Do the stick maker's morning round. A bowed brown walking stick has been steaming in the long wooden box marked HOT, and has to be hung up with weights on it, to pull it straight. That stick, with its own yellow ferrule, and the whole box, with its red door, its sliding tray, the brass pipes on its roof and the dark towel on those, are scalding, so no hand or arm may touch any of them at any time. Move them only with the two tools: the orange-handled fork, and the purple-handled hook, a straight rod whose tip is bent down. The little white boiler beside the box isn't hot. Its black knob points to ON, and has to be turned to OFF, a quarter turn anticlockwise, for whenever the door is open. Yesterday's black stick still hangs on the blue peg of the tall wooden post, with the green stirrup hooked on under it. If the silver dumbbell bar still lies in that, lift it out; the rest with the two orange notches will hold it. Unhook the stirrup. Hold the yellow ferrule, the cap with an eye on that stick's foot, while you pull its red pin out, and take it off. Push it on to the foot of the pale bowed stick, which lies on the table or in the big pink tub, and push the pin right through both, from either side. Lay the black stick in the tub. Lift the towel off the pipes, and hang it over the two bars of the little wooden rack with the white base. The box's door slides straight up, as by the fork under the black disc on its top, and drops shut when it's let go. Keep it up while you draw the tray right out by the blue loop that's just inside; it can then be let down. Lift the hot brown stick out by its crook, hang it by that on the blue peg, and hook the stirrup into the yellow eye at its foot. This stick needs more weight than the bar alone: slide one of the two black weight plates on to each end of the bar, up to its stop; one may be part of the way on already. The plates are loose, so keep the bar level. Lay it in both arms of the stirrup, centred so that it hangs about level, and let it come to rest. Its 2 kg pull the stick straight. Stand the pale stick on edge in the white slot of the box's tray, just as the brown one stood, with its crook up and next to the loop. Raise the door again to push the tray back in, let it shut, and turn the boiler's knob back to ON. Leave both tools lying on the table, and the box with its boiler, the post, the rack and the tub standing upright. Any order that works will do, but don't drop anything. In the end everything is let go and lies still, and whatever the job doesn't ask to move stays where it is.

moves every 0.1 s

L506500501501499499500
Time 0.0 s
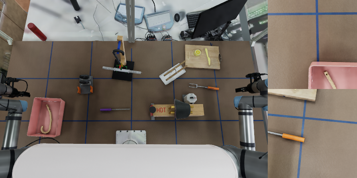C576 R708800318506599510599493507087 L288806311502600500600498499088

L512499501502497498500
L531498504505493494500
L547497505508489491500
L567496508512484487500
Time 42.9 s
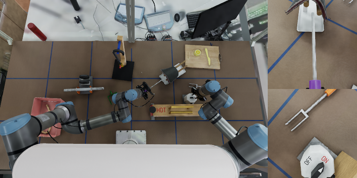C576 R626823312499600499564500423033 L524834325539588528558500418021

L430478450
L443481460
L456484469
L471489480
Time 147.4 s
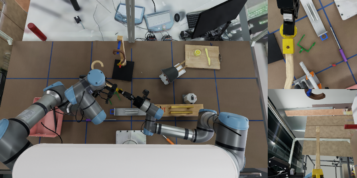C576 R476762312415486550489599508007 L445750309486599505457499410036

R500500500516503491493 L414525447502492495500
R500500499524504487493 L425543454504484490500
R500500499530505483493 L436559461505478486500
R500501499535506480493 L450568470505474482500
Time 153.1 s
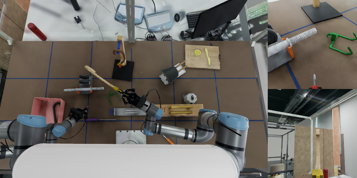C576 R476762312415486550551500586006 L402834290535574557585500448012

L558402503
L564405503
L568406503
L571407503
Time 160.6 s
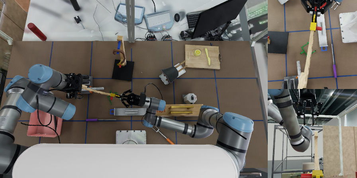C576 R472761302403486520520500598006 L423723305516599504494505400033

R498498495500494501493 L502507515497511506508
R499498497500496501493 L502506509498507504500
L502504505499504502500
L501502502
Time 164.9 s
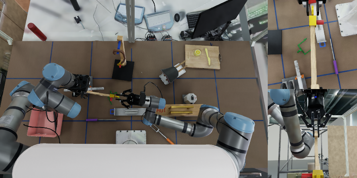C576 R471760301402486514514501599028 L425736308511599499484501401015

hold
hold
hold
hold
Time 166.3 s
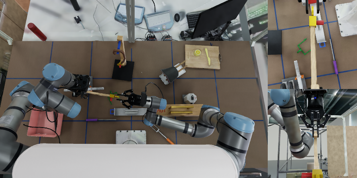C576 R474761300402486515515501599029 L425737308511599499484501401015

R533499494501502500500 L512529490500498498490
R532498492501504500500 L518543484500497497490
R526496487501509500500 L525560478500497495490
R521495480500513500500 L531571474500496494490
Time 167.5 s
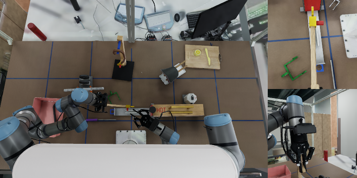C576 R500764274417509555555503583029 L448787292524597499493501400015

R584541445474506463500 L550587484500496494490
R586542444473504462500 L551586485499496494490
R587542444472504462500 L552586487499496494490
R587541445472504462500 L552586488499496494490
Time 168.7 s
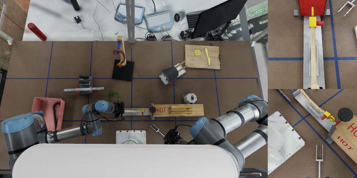C576 R560798232477596517566502575029 L475832285535594500500500400015

R557582465483503476508 L503502500
R544593473487503482508
R528600482491502488509
R516605490494501493506
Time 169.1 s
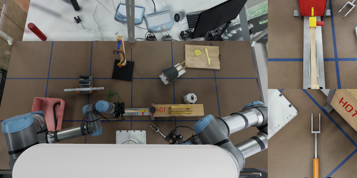C576 R572819224494600506568500574036 L476833285535594500500500400015

R508600495497501497508
R504593498499500499506
R502574500500500500506
R501556501
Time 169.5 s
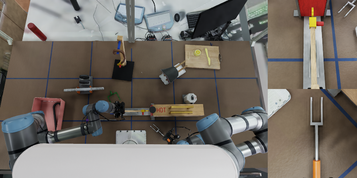C576 R574839223496600504568500573042 L476832285535594500500500400015

R500536501
R500521501
R499511501
R499506501
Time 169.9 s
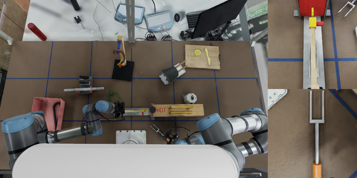C576 R574848223496600504568500574045 L476832285535594500500500400015

R499503502
R499502502
hold
hold
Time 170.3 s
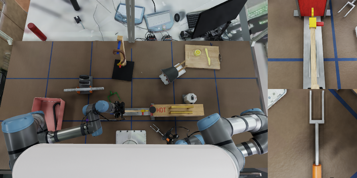C576 R574849223496600504568500573045 L475832285535594500500500400015

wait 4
R501505499 L500503500500500499490
R501512499 L500506500501500497490
R501524500 L500510500501500497490
R500535500499500499500 L500513500501500497490
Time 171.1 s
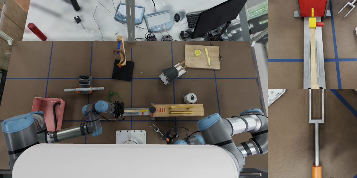C576 R574851223496600504568500573045 L475833286537593501500501400015

R500537501 L500517499
R499536501 L500520499
R499531501 L500521499
R499527501 L500521500
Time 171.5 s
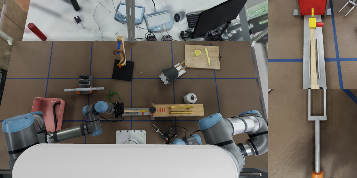C576 R574860224496600503568500573045 L475837285538592501500501400015

R499519501 L500516500
R500512500 L500511500
R500507500 L500507500500499500518
R500503500 L500504500500499500518
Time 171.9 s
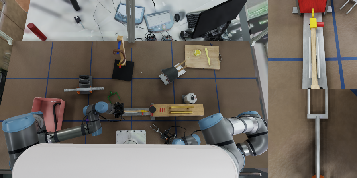C576 R574863224496600503568500573045 L475840286538592501500501400015

R500502500500500500460 L500502500500500500518
R500501500500500500460 L500501500500500500518
R500500500500500500460 L500500500500500500517
hold
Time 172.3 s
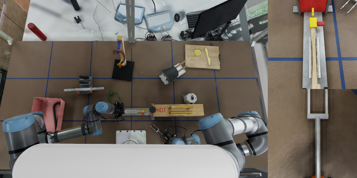C576 R574864224496600503568500573036 L475841286538592501501501400033

R500500500500500500463
R500500500500500500479
R500500500500500500479
R500493500500500500479 L498493499
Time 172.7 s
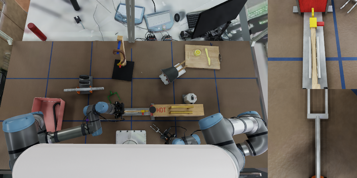C576 R574864224496600503568500573020 L476841286538592501500501400033

R500487500 L495487499
R500468500 L489477499
R501452500 L483468499
R500430500500501500490 L475470497
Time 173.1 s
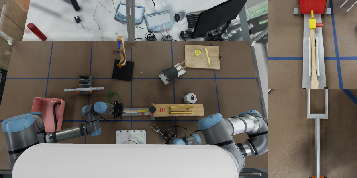C576 R573857224496600503568500573020 L474836285538592501500501400033

R499414502500503500490 L468474495
R494413507500510500490 L454489490500500498500
R490417511500517500490 L443501486
R484434519500524500490 L427513480500500495505
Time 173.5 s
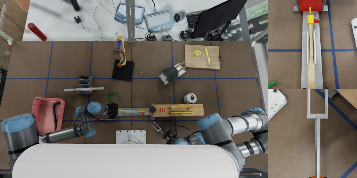C576 R572838225497600503573500568020 L463833283539592501500501400033

R480449525499529499490 L414522476500500495505
R477467532499526499490 L405527472499500494508
R475480537499521500490 L400530471499500494508
R478490535500513500490 L397531470499500494507
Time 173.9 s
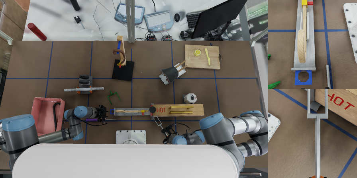C576 R567828232498600503586500551020 L442839277544590501500501400038

R481495532500508500490 L395533469500500494505
R487499523500504500490 L402530471500500494505
R492500515 L409528474500500495500
R496500508 L427522479500500496500
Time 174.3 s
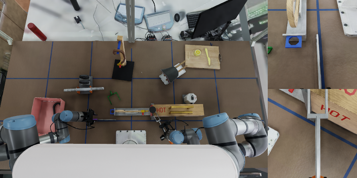C576 R563827238498600504588500547020 L419846271548588501500501400043

R498500504 L444517484
L463511490
L477507494
L487504497
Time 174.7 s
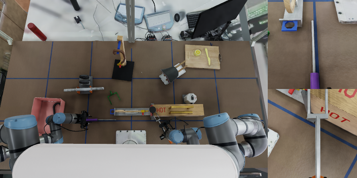C576 R563827239498600503588500547020 L408849268550587501500501400044

L493503499
L496502499
L497502500
L498501500
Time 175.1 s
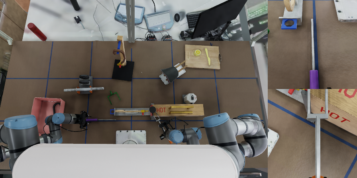C576 R563827239498600503588500547020 L407849267550587501500500400044

hold
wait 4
L504505500
L507510500
L513521501500499500500
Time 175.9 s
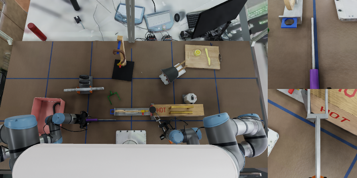C576 R563827239498600503588500547020 L407850267550587501500501400044

L519530501
L520532501
L520531501
L518527500
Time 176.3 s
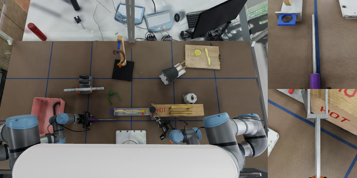C576 R563827239498600503588500547020 L411858268549587501501500400044

L516523500
L511516500
L508510500
L505505500
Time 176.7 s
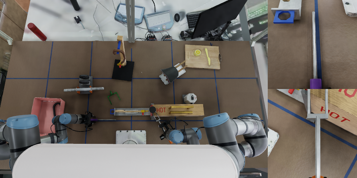C576 R563827239498600503588500547020 L414862268549587501501500400044

L504502499
L503501499500500499460
L502500499500500499460
L501500500500500499460
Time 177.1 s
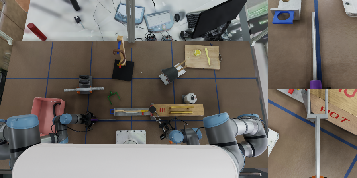C576 R563827239498600503588500547020 L415863268550587501501500400040

hold
L500500500500500500465
L500500500500500500479
L499500500500500500480
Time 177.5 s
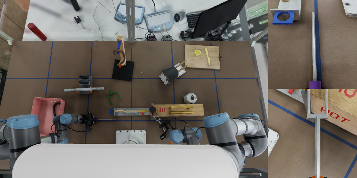C576 R563827239498600503588500547020 L415863268550586501501500400020

L499500500500500500480
R497500506 L499493500
R494501512 L499487500
R487501524 L499474500
R481502535 L499463501
R477501541 L497461504
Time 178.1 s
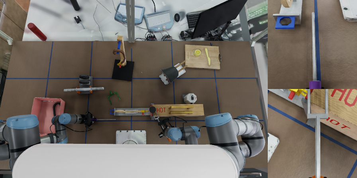C576 R560827244498600503588500547020 L415858268550586501501500400020

R476501544 L495463508
R480500536 L490471517500500502490
R485499527 L485479525
R491495517 L479486537500500503490
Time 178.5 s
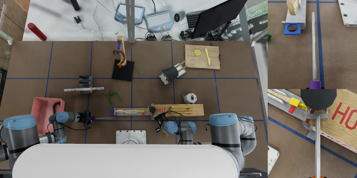C576 R555827253498600503588500547020 L413850271550587501501500400020

R495492510 L474491547500501503490
R498485505 L475495545
R499479503 L478498540
R499468501 L485499527
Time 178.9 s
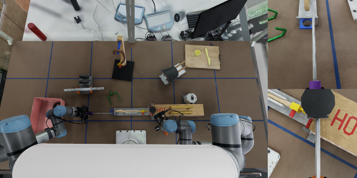C576 R554824255498600503588500547020 L407849281548588501501500400020

R500461501 L490499517
R500454501 L495500509
R500450500 L497500505
R500447500 L499500502
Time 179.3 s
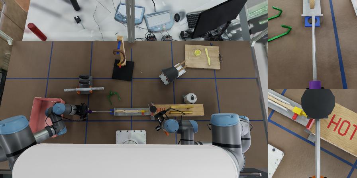C576 R554814255498600503588500547020 L406848285548588501501500400020

R500446500
R501448500
R501451500
R501460500
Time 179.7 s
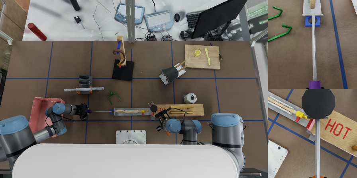C576 R554801255498600503588500547020 L405848285548588501500500400020

R501469500
R501479500
R501488500
R500493500
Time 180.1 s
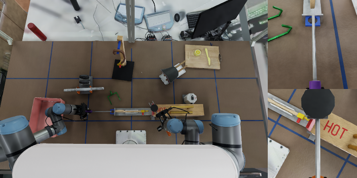C576 R554795255498600503588500547020 L405849285548588501500500400020

R500497500
hold
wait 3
R500499500 L502503500500500501490
R500497500 L504507500
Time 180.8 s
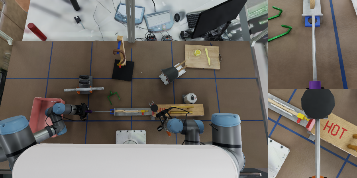C576 R554795255498600503588500547020 L405848285548588501500500400020

R500497500 L504512501
R500498500 L504516501
L502518501
L501518500
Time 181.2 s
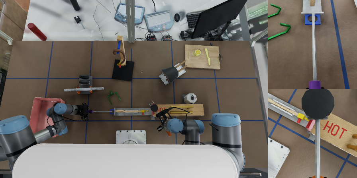C576 R554794255498600503588500547020 L407851285547588501500501400020

L503514500
L505510500
L512506500
L519504501
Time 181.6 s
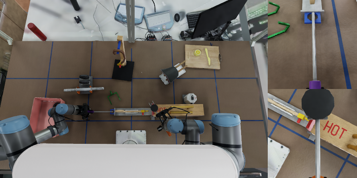C576 R554794255498600503588500547020 L408854285547588501500501400020

L530503501
L539502501
L551500501
L559500501
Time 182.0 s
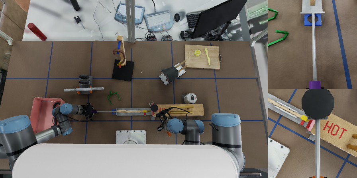C576 R554794255498600503588500547020 L417855285547588501500500400020

L569500501
L576500501
L582499501
L586499501
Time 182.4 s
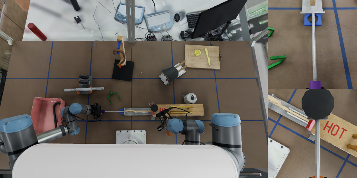C576 R554794255498600503588500547020 L434855285547588501500500400020

L587499501
L588499501
L588500502
L588501502
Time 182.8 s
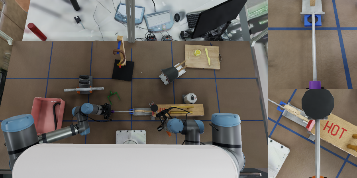C576 R554794255498600503588500547020 L453854285547588501500501400020

L588501502
L588501501
L588501501
L588501501
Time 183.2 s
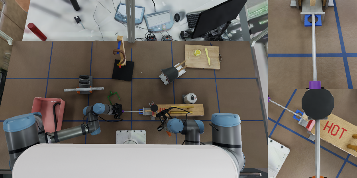C576 R554794255498600503588500547020 L477854285547588501500501400020

L584501501
L580500501
L567500501
L555500501
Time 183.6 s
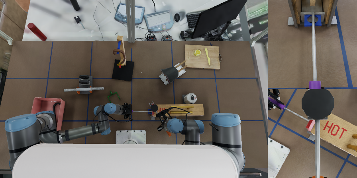C576 R554794255498600503588500547020 L496854285547588501500501400020

L543501501
L534501501
L523501501
L514501500
